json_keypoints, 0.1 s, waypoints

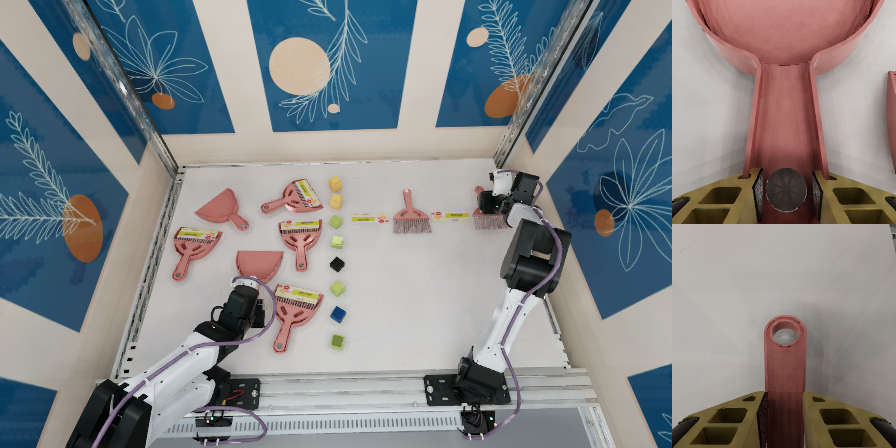R 545 -470 52, 74 7 -67, 5 -100 -5, 17. L 226 244 17, 64 -1 -76, -4 -100 -2, 23. Camera -140 6 974, 55 0 -84, -2 -100 -1
{"right": {"points": [456.7, -478.4, 132.2, 544.3, -451.4, 52.5, 546.2, -488.5, 50.8]}, "left": {"points": [148.2, 244.8, 108.9, 224.7, 221.9, 16.8, 226.4, 265.2, 17.6]}}

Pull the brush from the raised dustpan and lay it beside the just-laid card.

{"right": {"points": [466.3, -492.0, 97.6, 559.6, -483.6, 21.9, 559.2, -503.6, 21.9]}, "left": {"points": [147.4, 244.7, 108.6, 224.8, 233.4, 17.1, 225.7, 253.4, 17.5]}}
